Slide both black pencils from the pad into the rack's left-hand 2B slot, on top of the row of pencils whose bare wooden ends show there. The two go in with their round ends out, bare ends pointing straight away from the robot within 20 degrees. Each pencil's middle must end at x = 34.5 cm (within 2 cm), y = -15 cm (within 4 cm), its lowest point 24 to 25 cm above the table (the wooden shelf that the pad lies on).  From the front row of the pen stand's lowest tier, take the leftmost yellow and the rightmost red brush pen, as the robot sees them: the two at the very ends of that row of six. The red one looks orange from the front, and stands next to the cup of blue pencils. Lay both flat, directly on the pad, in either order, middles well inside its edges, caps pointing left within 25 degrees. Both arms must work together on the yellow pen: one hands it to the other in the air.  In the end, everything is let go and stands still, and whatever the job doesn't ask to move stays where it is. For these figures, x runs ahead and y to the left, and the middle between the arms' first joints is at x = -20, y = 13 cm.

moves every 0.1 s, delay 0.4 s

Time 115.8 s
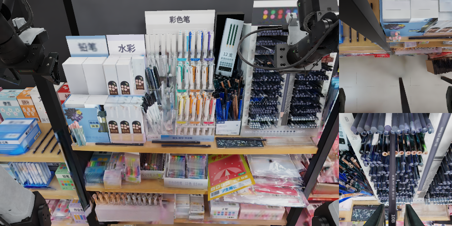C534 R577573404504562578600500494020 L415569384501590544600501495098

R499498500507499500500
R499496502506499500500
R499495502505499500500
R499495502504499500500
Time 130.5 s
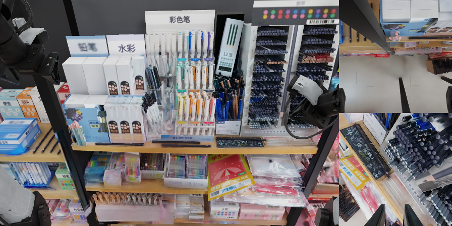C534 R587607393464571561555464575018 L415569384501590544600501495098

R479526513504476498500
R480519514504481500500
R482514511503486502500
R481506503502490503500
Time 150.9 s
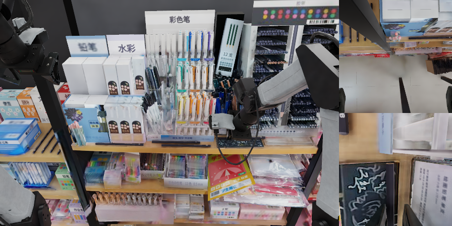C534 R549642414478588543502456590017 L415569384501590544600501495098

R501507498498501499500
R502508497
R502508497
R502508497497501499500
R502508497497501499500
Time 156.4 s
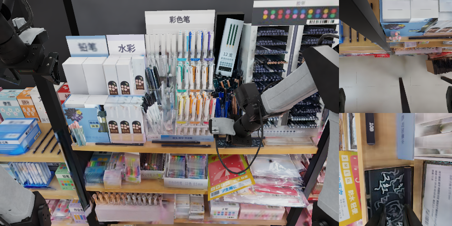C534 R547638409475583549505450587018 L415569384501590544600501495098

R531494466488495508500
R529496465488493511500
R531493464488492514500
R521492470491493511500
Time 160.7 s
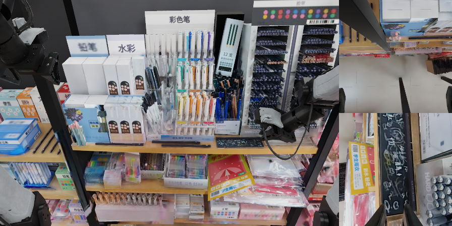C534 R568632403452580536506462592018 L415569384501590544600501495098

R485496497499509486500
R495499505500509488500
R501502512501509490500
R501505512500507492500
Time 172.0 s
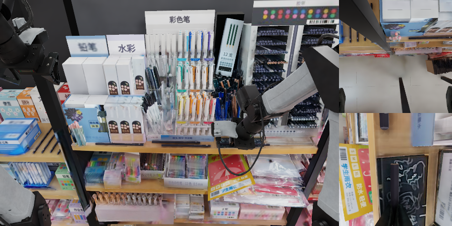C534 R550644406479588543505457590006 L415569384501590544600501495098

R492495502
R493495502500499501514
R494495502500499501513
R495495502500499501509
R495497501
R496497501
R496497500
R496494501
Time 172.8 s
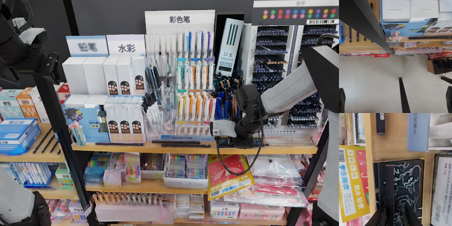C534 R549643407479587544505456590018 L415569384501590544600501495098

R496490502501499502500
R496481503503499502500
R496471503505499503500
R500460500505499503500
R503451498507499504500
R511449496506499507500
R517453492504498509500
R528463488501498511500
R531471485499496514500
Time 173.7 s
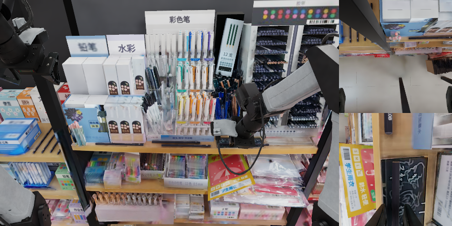C534 R549639404479588543504457590018 L415569384501590544600501495098

R531475483498494516500
R530475483498493517500
R527473483499491518500
R526470485500491518500
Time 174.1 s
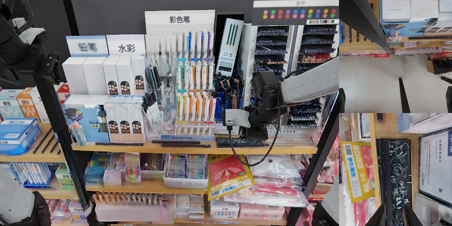C534 R559630400473586543510459590018 L415569384501590544600501495098

R521470492503491516500
R517475497504491515500
R509489502503492511500
R505497508504493509500
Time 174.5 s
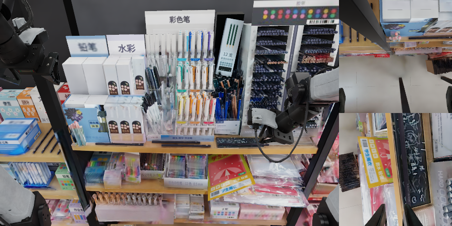C534 R573629393461585534516470594018 L415569384501590544600501495098

R502501516505495506500
R502501521507496504500
R503498524508498502500
R504495525509499502500
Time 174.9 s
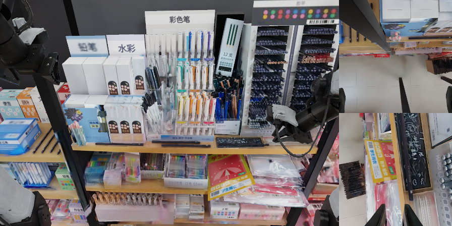C534 R579628392451581531515473595018 L415569384501590544600501495098

R504493524510499501500
R503492524509499501500
R503491522509499502500
R503491522509499502500
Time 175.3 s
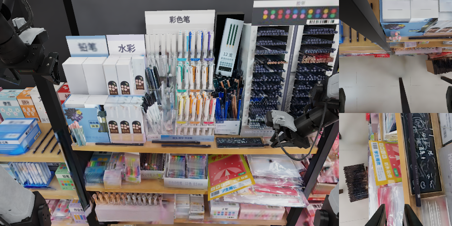C534 R579634394448581528514476596018 L415569384501590544600501495098

R503491521508499502500
R502491521508499501500
R503489520508499501500
R503488517508499501500
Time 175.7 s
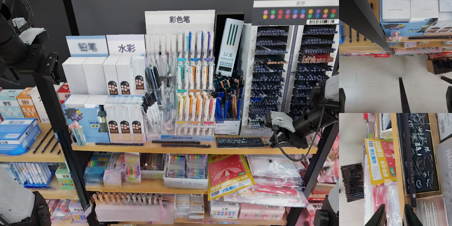C534 R579636396448581529514475596018 L415569384501590544600501495098

R502486516508499501500
R502486515508499502500
R502486514508499502500
R502486514507499502500
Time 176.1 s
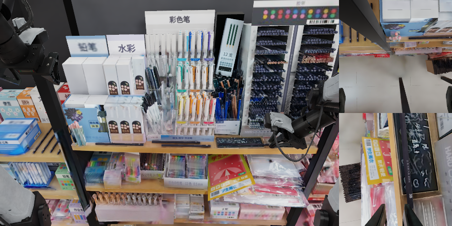C534 R580638398448581529514474596018 L415569384501590544600501495098

R501486514507499502500
R500486514507499502500
R501485513507499502500
R501485513507499502500
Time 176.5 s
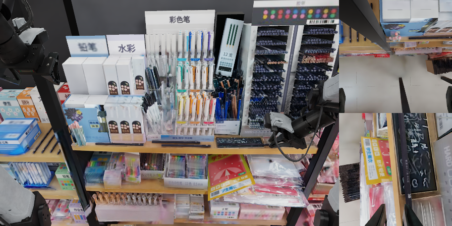C534 R580638398448580529513474596018 L415569384501590544600501495098

R501485513507499502500
R501485513507499502500
R501485513507499502500
R500487511506500501500
R500491507505500501500
R501494504503500500500
R501495503
R501495502
R501495502
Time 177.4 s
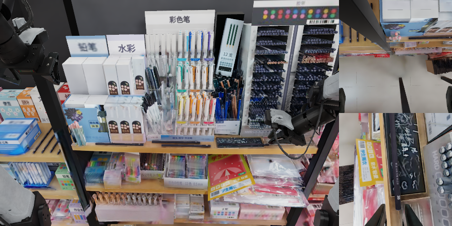C534 R580636401447578532513470595018 L415569384501590544600501495098

R501495502
R501495502
R501495502
R501495502
R501495502
R501495502
R501496502
R501497502
R501499501
hold
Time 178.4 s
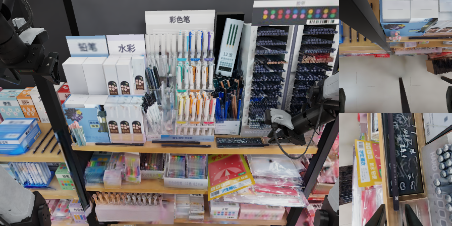C534 R580635401447578533513469594018 L415569384501590544600501495098

hold
R501503501
R500507503
R500512504500499501500
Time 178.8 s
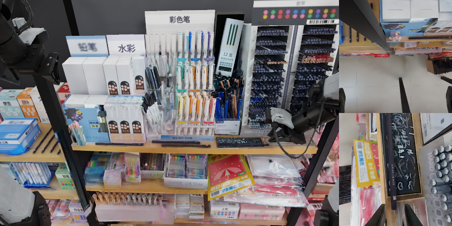C534 R580634401447578533513469594018 L415569384501590544600501495098

R499516504
R499519503
R499520503
R498518503499499500500
R498517504
R498515505500499500500
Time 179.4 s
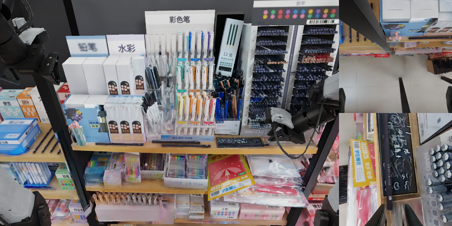C534 R580636403447577535513467593018 L415569384501590544600501495098

R498515504500499500500
R498513502
R497512500
R497512498
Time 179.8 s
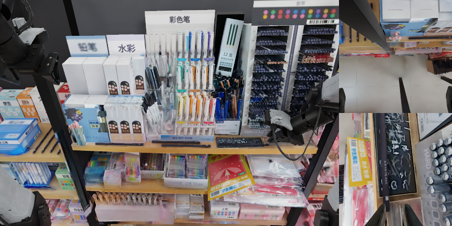C534 R581638405447577536512465593018 L415569384501590544600501495098

R497512497497499501500
R496512497496499501500
R496513497496499501500
R496513497496499501500
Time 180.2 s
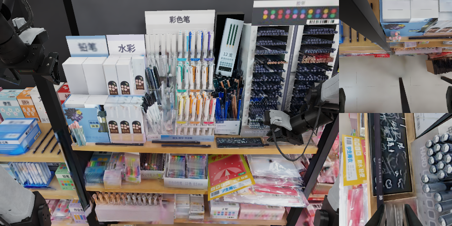C534 R581638406448576538512463592018 L415569384501590544600501495098

R496512496496499501500
R496512496496499501500
R496512496496499501500
R496512496496499501500
R496512496496499501500
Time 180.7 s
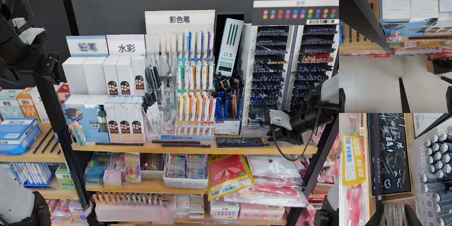C534 R581638406448576538512463592018 L415569384501590544600501495098

R496512496496499501500
R497510496497499501500
R497506498
R499502499
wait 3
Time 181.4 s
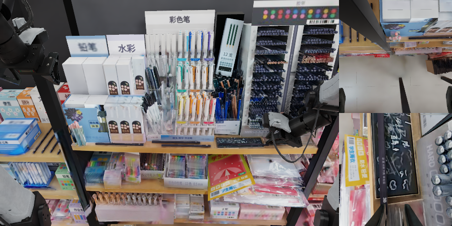C534 R581641406447577535512465593018 L415569384501590544600501495098

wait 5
R497504497499500500500
R495507496498499501500
R495507495
R496509494496500501500
R498509494496500501500
R499510494496500501500
R499510494496500500500
R500509493496501501500
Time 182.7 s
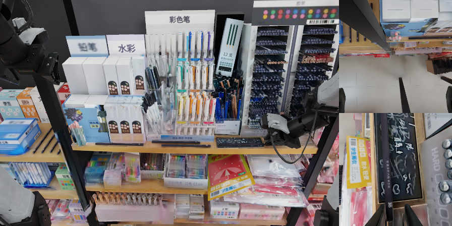C534 R579642405446577534511466594018 L415569384501590544600501495098

R500509493496501501500
R501509492496501501495
R500509492496501501495
R501509491495501501493
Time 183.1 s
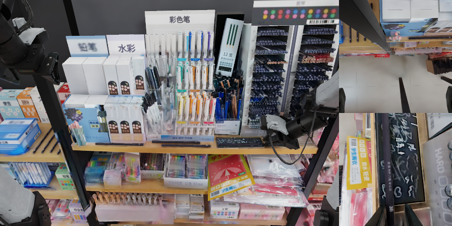C534 R579643405445577533510466594018 L415569384501590544600501495098

R500509491495501501494
R500509490495501501495
R500510490495501501495
R501510490495501501495
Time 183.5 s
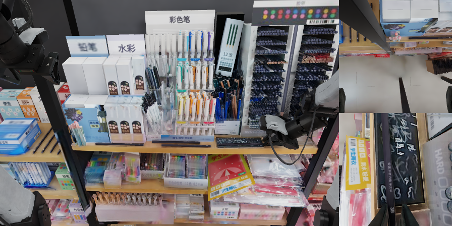C534 R578643406445577534510466593012 L415569384501590544600501495098

R500510490494501501495
R500510490494501501495
R500510490494501501506
R501510490494501501500
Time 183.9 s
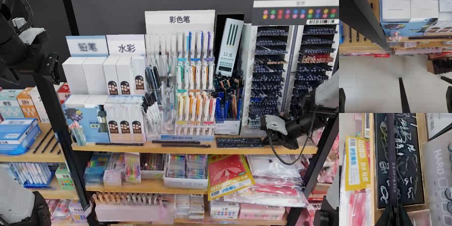C534 R578643406445577534510466593006 L415569384501590544600501495098

R501510490494501501500
R501510490494501501500
R501510490494501501500
R501510490494501501500
R500510490494501500500
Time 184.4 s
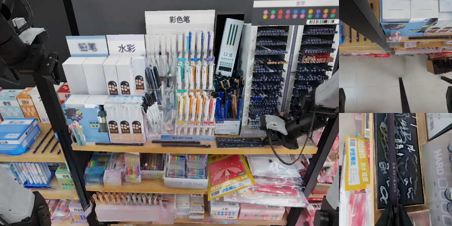C534 R578643406445576534509466593006 L415569384501590544600501495098

R501510489494501500500
R501510489494501500500
R501510489494501500500
R501510489494501500500
R501510489494501500500
R501506491496501500500
R501501492497501500500
R502491494499501500500
R502481495502501500500
R502467490502503502500
R502454486503504503500
R503441482505509503500
R500429486509512502500
R498429485508517502500
R499436486506521502500
R501444487503525503500
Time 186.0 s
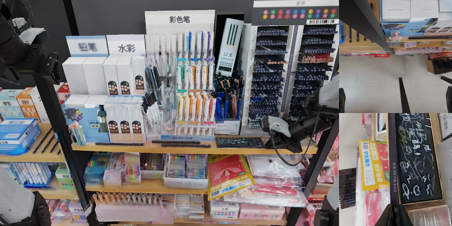C534 R579640398444577530515474595006 L415569384501590544600501495098

R503450487501527502500
R505452488501528501500
R505452488501529500500
R505452488501529500500
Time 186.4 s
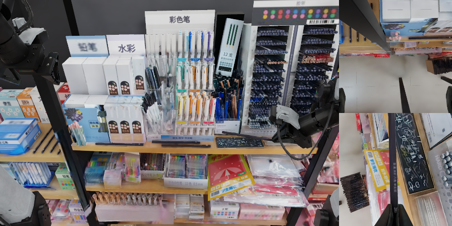C534 R578625389448576538532476592006 L415569384501590544600501495098

R505452488501529500500
R504449490501529501500
R504446493501529501500
R505438498503529500500
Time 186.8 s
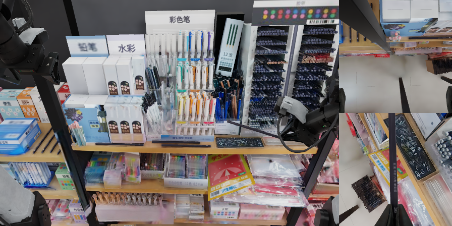C534 R579615381458579544556484581006 L415569384501590544600501495098

R506433502504529499500
R506432501504529499500
R506433499504530500500
R506434497504530500500
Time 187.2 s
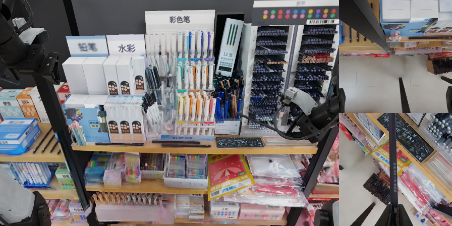C534 R579606375468583546576494565006 L415569384501590544600501495098

R506434495504531500500
R506434494504531500500
R506436494504531500500
R507439494504530500500
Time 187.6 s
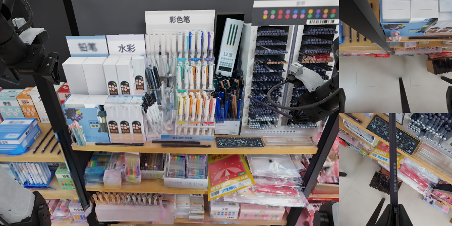C534 R579591373480587546590498544006 L415569384501590544600501495098

R507441494504530500500
R506450499505525500500
R506458504506520500500
R505469508508514500500
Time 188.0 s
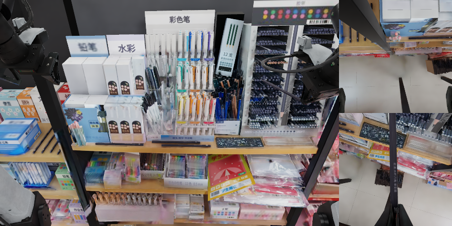C534 R580577371492590543598500519006 L415569384501590544600501495098

R504474510510509499500
R502475512513505498500
R501474514514503498500
R500472514516502498500
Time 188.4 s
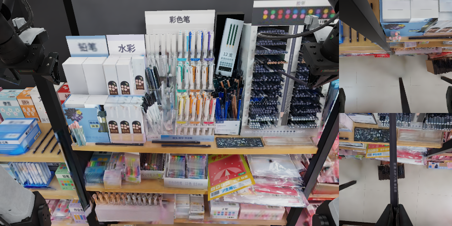C534 R581569372499593536600501499006 L415569384501590544600501495098

R500472515516501498500
R500472515516501498500
R500472515517500499500
R500472513517500499500
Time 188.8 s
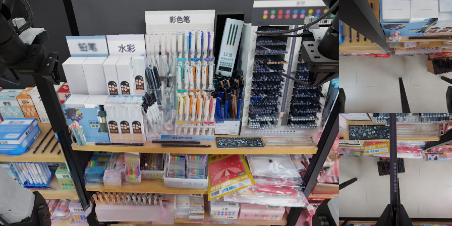C534 R581570373501595532600500495006 L415569384501590544600501495098

R500472511517500499500
R500472510517500498500
R500472510517500498500
R500472510517500498500
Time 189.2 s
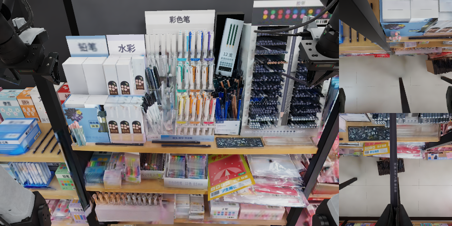C534 R582570374501595531600500495006 L415569384501590544600501495098

R500472510517500499500
R500472510517500499500
R500472510517500499500
R500472510517500498500
R500472510517500498500
R500474510516500499500
R500476509516500499500
R500476509516500499500
R500476509516500499500
R500476509515500499500
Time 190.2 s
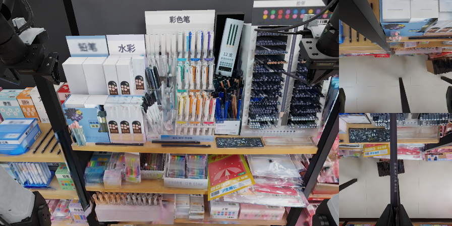C534 R582569375501595532600500495006 L415569384501590544600501495098

R500477509515500499500
R500479508513500499500
R500483508511500499500
R500484509511500499500
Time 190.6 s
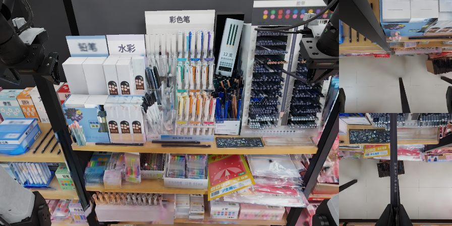C534 R582568375501594534600500495006 L415569384501590544600501495098

R500484509510500499500
R500484508510500499500
R500484508510500499500
R500485508510500499500
